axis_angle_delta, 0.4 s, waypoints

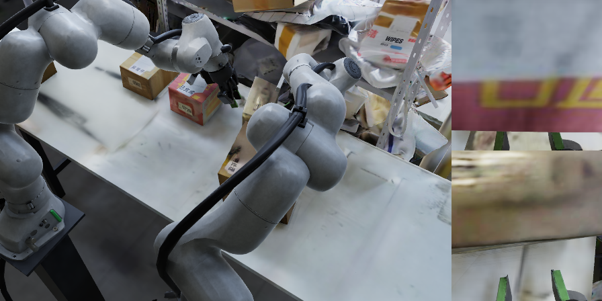R 712 -155 78, 2 51 -86, 95 26 18, 40. L 658 13 88, 12 -38 -92, 95 30 0, 39. Camera -303 -552 1260, 51 32 -79, 54 -84 0

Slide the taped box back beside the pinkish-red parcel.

right position: -0.8 2.7 -1.0; rotation: -0.81 -0.52 -0.28 0.3; gripper: 4.0
left position: 1.0 -2.7 -1.2; rotation: 0.60 -0.59 0.54 0.2; gripper: 3.9
